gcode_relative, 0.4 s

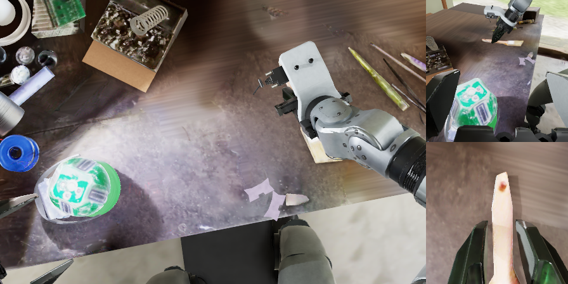R 311 -146 13, 51 16 -85, 28 -96 -1, 23. L 156 188 182, 36 -90 -23, -93 -37 1, 81. Camera 165 -24 859, 10 1 -100, -14 -99 -3

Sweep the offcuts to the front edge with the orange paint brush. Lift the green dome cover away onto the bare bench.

T1 G91 G1 X0.0 Y-1.8 Z-1.0 A-0.2 B-0.2 C0.0 S39.7
T2 G91 G1 X0.0 Y0.0 Z0.0 A0.0 B0.0 C0.0 S81.8
